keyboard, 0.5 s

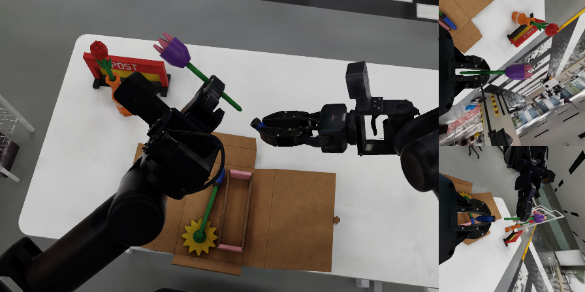R 98 691 314, -89 41 18, 33 35 87, 18. L -15 630 377, 20 53 82, 64 -71 30, 10. Camera 926, 0 93 37, 100 0 0

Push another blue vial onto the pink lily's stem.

R> r1 x18 L> d12 f6 s7 x10
